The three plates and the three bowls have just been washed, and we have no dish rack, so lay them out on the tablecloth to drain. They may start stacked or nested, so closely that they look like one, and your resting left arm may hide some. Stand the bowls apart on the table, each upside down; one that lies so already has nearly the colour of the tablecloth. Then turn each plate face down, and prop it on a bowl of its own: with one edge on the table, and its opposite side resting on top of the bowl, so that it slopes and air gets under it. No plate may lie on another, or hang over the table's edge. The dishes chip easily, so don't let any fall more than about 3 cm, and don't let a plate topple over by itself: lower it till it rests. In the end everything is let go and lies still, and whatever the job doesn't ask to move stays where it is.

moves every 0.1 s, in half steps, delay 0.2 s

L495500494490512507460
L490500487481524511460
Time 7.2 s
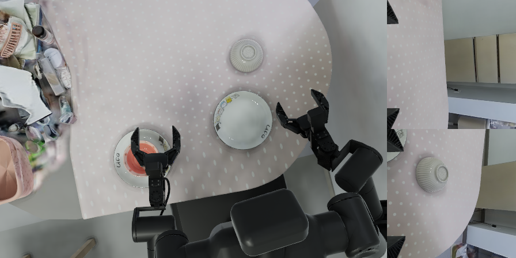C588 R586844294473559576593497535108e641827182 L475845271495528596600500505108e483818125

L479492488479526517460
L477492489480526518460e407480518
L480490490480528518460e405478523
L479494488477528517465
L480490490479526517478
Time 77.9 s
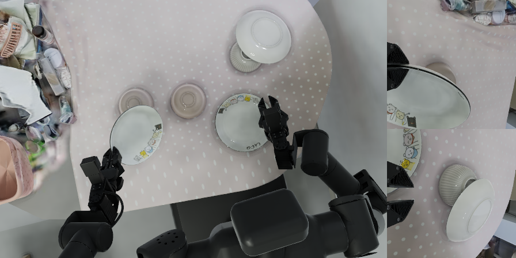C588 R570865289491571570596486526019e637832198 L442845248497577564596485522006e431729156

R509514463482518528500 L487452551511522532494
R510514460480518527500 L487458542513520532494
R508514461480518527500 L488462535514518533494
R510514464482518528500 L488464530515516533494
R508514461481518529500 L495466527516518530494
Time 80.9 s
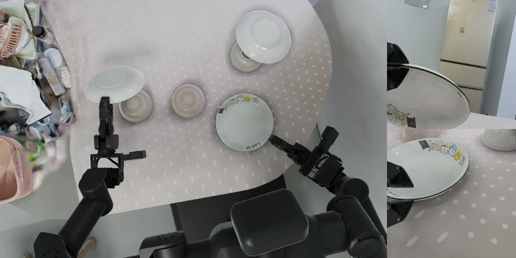C588 R575876255448576539562565456019e646811158 L436842289499495600518598505006e421783168

R500502500 L503502512505502506494
R500500500 L502502510504502505494
R502500499 L501498506
R501502497 L500496504
L504494503
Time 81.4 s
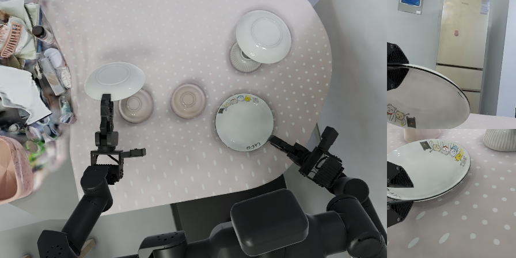C588 R574876255447576539561565456019e646811158 L436844291501492600513599508006e422787169

L504494503
L503494501
L503494501
L503494501
L501494502
L501496502
hold
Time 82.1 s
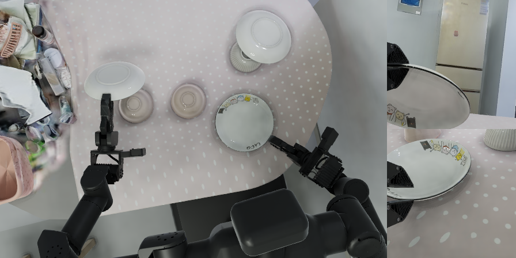C588 R574876255447576539561565456019e646811158 L437844292502492600513599508006e423789169

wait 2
L499520503506506513494
L501542506511512523494
L495558504506508517494
L495556504502504510494
L498544490497502504514
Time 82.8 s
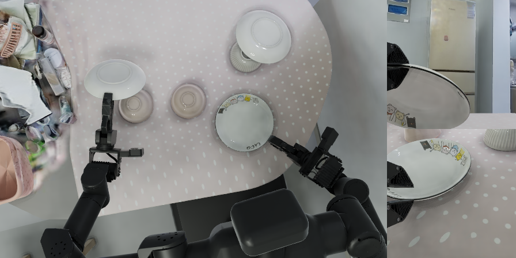C588 R574876255447576539561565456019e646811158 L437850293509487599503599513006e424793171

L497540475489500501500
L496542469485500501506
L498550468483500501500
L499550470483500501504
L500550471483500501500
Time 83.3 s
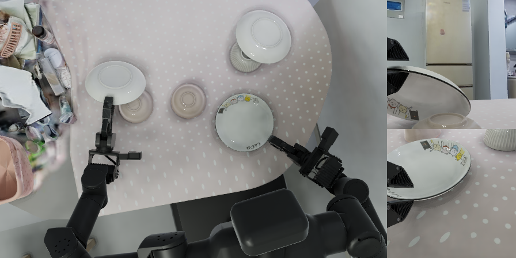C588 R574876255447576539561565456019e646811158 L436858289511493599500600507015e426797171

L500550476485498501506
L500548478485498501500
L501536484489500501500
L502530486491500500506
L498532487489500501505
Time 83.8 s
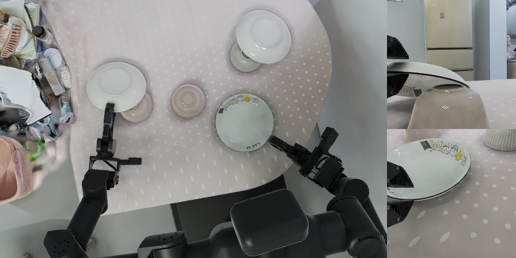C588 R574876255447576539561565456019e646811158 L436866285510503599499600497022e425796170

L500534487489500501500
L500530487491500500500
L498524487493500499500
L501526488491500500517
L500530487487498502517
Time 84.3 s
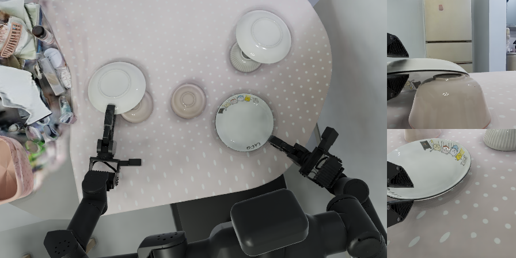C588 R574876255447576539561565456019e646811158 L436869284511507599499600493026e425796170

L500528487487498502512
L499522489491500500500
L499518489
L499516489
L498514492
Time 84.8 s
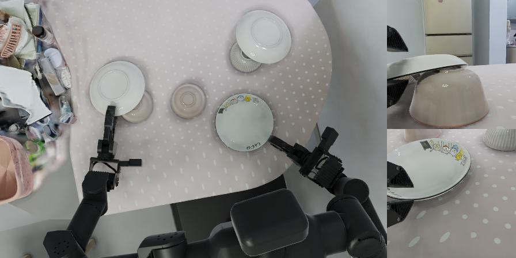C588 R574876255447576539561565456019e646811158 L436872284511512599498599488042e425795169

L498514492
L498514492
L499512494
L500508496
L501506497
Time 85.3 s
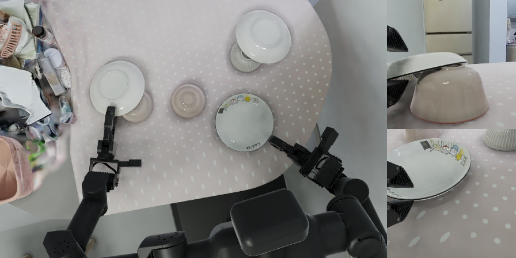C588 R574876255447576539561565456019e646811158 L436873283510513599498599487043e425795169

L501504497
hold
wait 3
R496506502 L499496470
R495512503 L496494440
R492512506501498502500 L492496428
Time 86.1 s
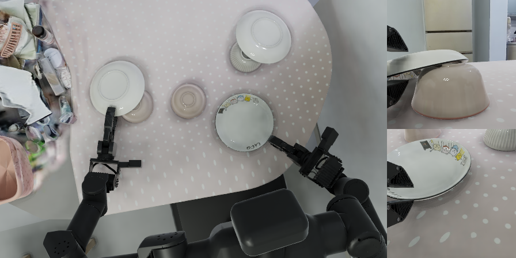C588 R574876254447576538562565455019e646811158 L436873281510513599499599487043e425794168

R494508505 L497498453
R492510506 L499492461
R490512507 L498484463
R488510508 L497488466
R488510508 L499490474
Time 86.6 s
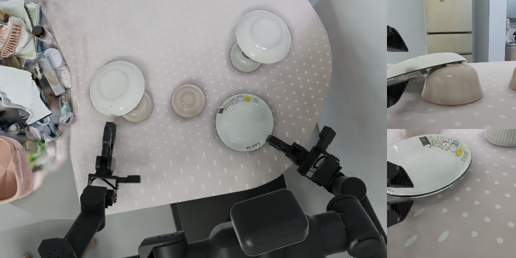C588 R573880255447576538562565456019e645813159 L434871268510514599499599486043e423787165

R488510508 L499490479
R491508509e502510514 L498492481
R491506509e504508513 L499494485
R492508506 L498494487
R490508507 L499494489
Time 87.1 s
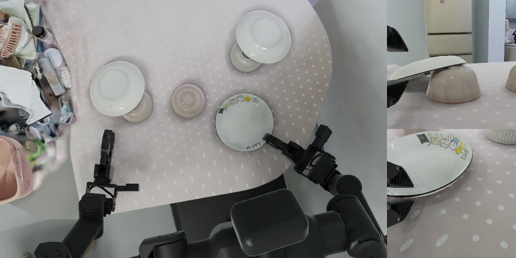C588 R571883257447576538561565456019e644815161 L434869262510514598499599486043e422782164

R491508509 L498494492
R491506509 L500494491
R494504507500498500481 L499496494
R499504503500498500481
R499500503500500500489
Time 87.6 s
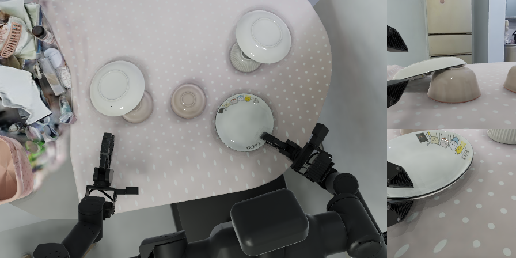C588 R569884258447575538562566456012e644817163 L434868260510514598499599486043e421780164

hold
hold
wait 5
R500462500510488493496
R500422500520476486496
R484408517526470485496
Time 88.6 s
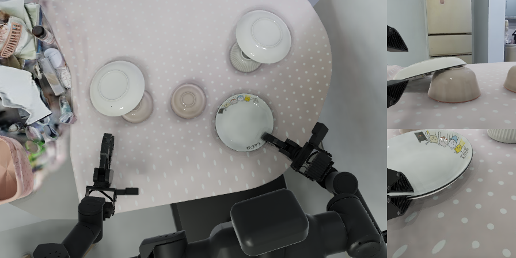C588 R570883258448576538565564459005e645817165 L434868260510514598498599486043e421780164

R468416531527470487496
R453424549527470487496
R439428558527470487496
R434430560528470489496
R433430559528468489496
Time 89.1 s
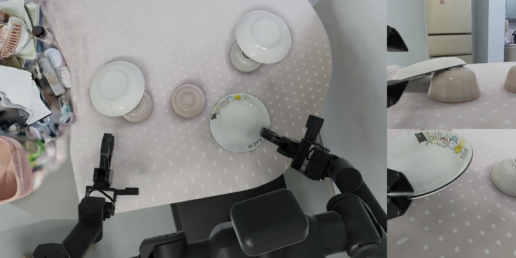C588 R564866265450577540581557490005e650819179 L434868260510514598498599486043e421780164

R438438556524472491496
R443444556523476491496
R452454543517480494496
R454456542517480494496
R451456546520478491496
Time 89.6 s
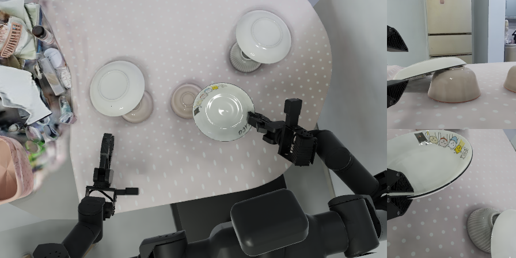C588 R551854278449575543586547519005e646826205 L434868260510514598498599486043e421780164

R454456542519480493496
R452454543517480494496
R450456544518478491496
R454454542517480494496
R453454540516480492496
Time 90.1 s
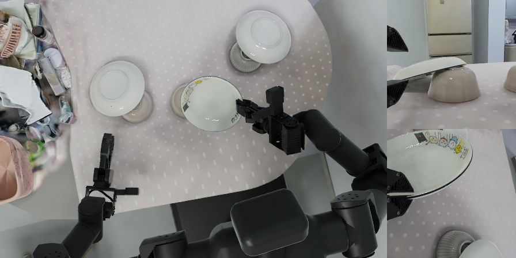C588 R541847288449574545585534540005e639826225 L434868260510514598498599486043e421780164

R450454544520478491496
R455456539517480494496
R457456540518482491496
R452456543521478488496
R458458533517482494496
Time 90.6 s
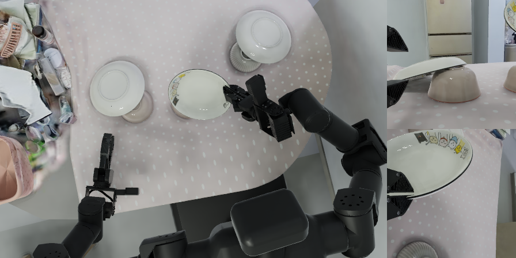C588 R531839298449572546579519558005e630821243 L434868260510514598498599486043e421780164

R463458533519484493496
R460460537525480488496
R457458536529480486496
R465460530531482485496e482458542
R474468519533484486496e498462532
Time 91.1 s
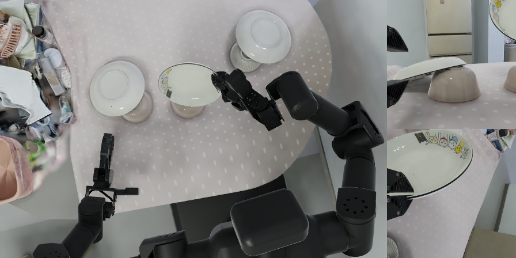C588 R522831308449568552569497572005e622813254 L434868260510514598498599486043e421780164

R481472516535486485496
R486478507533486486496
R487480502536486487496
R493484499536488487496
R494488496535490485496e517474512
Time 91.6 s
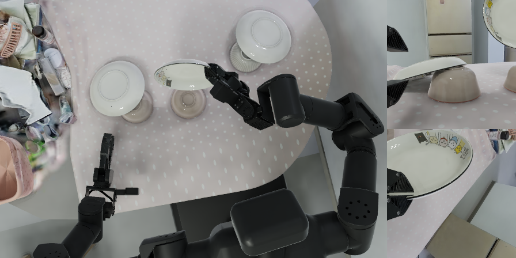C588 R518826312451557566558465574005e621807260 L434868260510514598498599486043e421780164

R493490494535490485496e518472514
R495488498538490486496
R493496494536488487496
R491502491536488487496
R491510491536490487496
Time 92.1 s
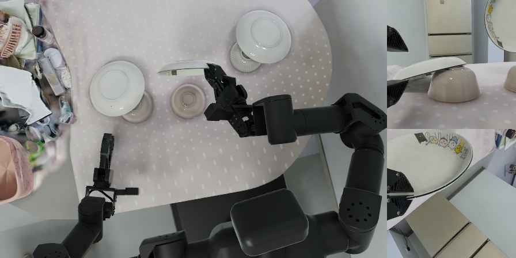C588 R517825313452540578545436561005e624803262 L434868260510514598498599486043e421780164

R488516488535490485496
R488524488535490485496
R486526489538490486496
R488532488537490485496
R487536486535490485496
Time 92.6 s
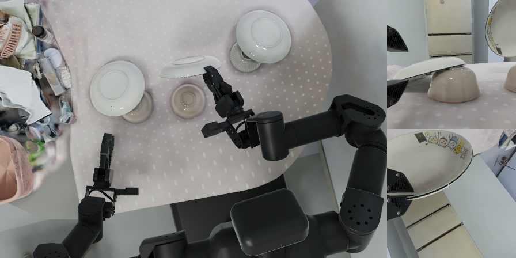C588 R515830311449519584532413539005e624802263 L434868260510514598498599486043e421780164

R486530489532490489496
R489526490528492489496
R490520494523494491496
R492508497513496496496
R495502498512496497496
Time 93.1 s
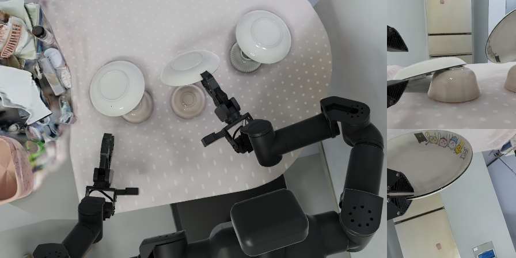C588 R513839308444503583519403516005e620803263 L434868260510514598498599486043e421780164

R493498499514496498496
R493504499514498498496
R492504497513498498496
R493506494512496497496
R493508494512496497496
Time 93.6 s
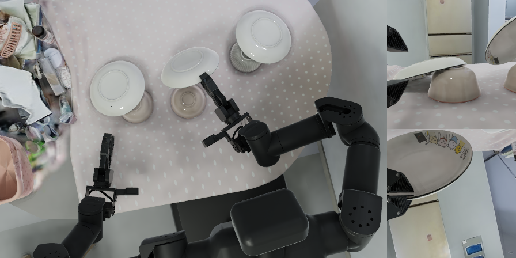C588 R512841308442497582515401506005e617804263 L434868260510514598498599486043e421780164

R495502498508498498496
R496494500
R497492499
R498490501
R498490501
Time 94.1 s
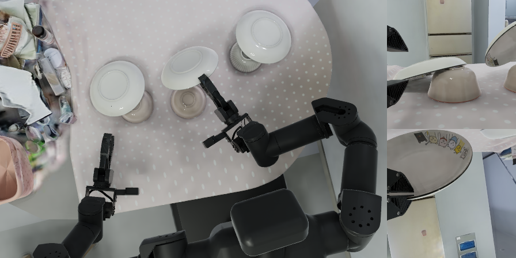C588 R511843307441494581512401502005e615805263 L434868260510514598498599486043e421780164

R498492501
R498494501
R498494501
hold
hold
hold
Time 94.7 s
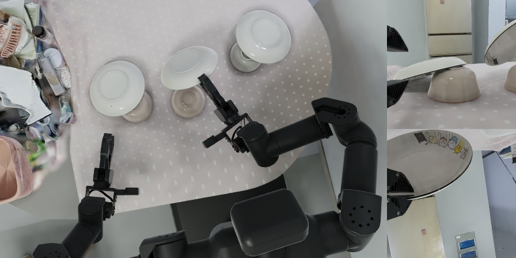C588 R511843307441494580513401502005e615805263 L434868260510514598498599486043e421780164

hold
R501526497512496497496
R504552494523494491496
R509574491516496488496
R507572488507498492496
R511548481499498494514
R519536475491500491506
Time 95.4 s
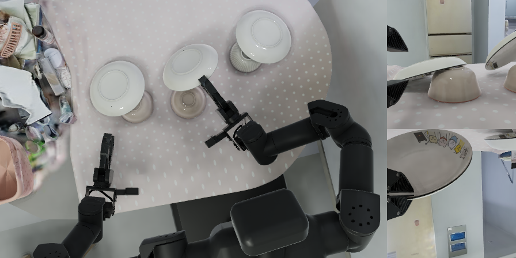C588 R511851306438486577509401489005e613808261 L434868260510514598498599486043e421780164

R521538474487500491508
R520546477487500491500
R519552480486500489507
R519554480485500487505
R518552482488500488508
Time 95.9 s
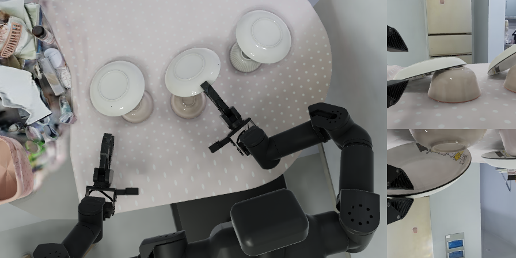C588 R514858302437495577504400496015e614809260 L434868260510514598498599486043e421780164

R517550485489500490506
R513538490489502492500
R511536490490502494506
R509534491492500493505
R509534491492500493500
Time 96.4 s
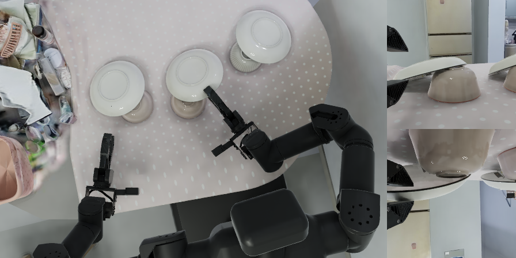C588 R517865299437503578498400503024e615809260 L434868260510514598498599486043e421780164

R510530493492500493500
R508524494494500496500
R508524494493502494516e506506495
R509528496492502493516
R510530493489502492512
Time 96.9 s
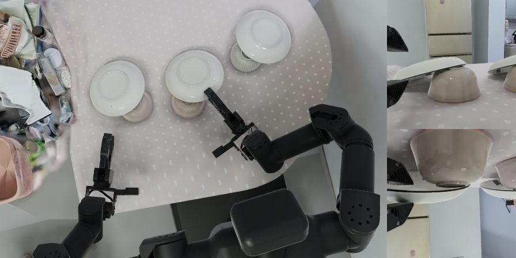C588 R517869298437508577495400506031e615810260 L434868260510514598498599486043e421780164

R508524494493500494500
R509516496
R508516498
R508516498
R508516498
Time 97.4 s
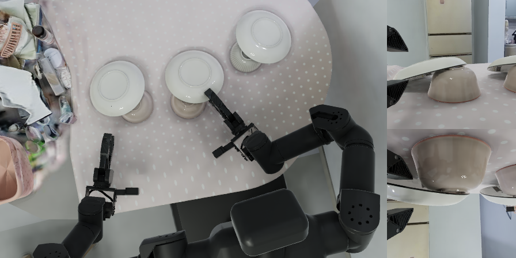C588 R517871298437512577493401509043e615810259 L434868260510514598498599486043e421780164

R507514497
R507512497
R505508497
R504506498
R502504499
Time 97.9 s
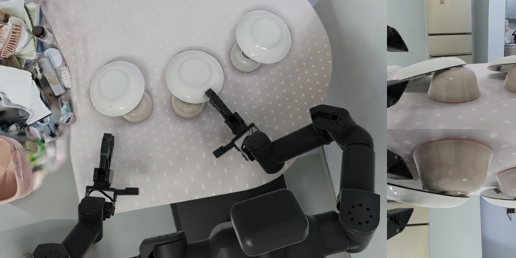C588 R518872298437513577492401510043e616810259 L434868260510514598498599486043e421780164

hold
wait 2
R519498475
R538496453
R541498443
R528496460
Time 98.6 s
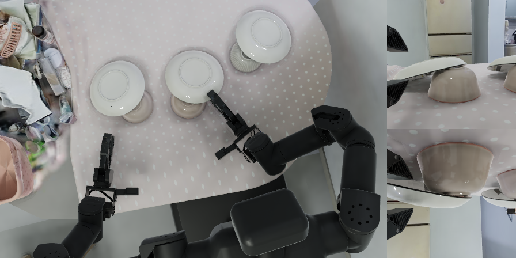C588 R522872294438513577491401510043e618810259 L434868260510514598498599486043e421780164

R521490470
R520484473
R520486473
R516488477
R512490483
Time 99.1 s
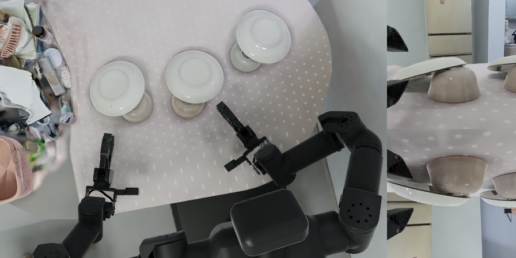C588 R529870285438514577491401511043e624811256 L434868260510514598498599486043e421780164

R508492485
R507492488
R506492490
R506492490
R506492490
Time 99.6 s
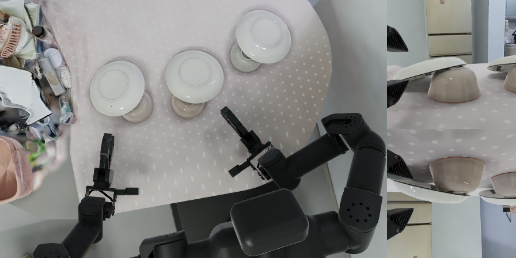C588 R531868282438514577491401511043e627811255 L434868260510514598498599486043e421780164

R505494491
R502496495
hold
hold
R498496501
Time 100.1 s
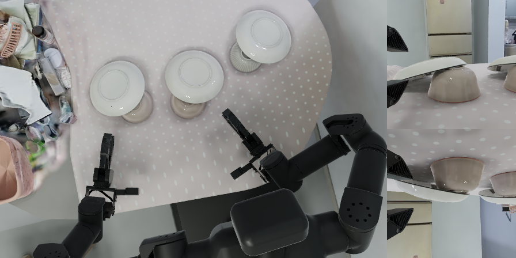C588 R532868280438514577491401511043e628811255 L434868260510514598498599486043e421780164

R498496501
hold
hold
hold
hold
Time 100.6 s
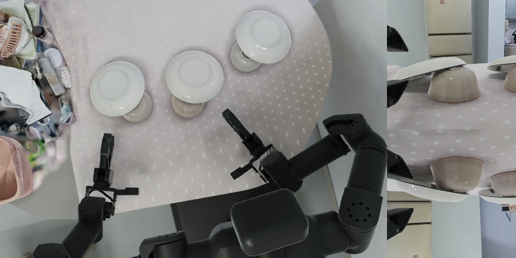C588 R532867280437514577491401511043e628811255 L434868260510514598498599486043e421780164

hold
hold
hold
hold
hold
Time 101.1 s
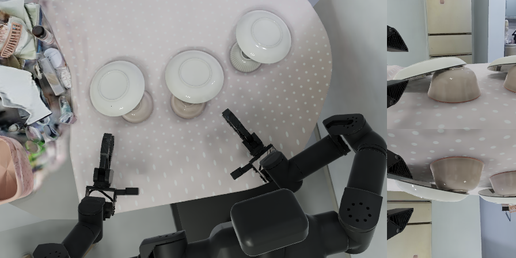C588 R532867280437514577491401511043e628811255 L434868260510514598498599486043e421780164

hold
hold
hold
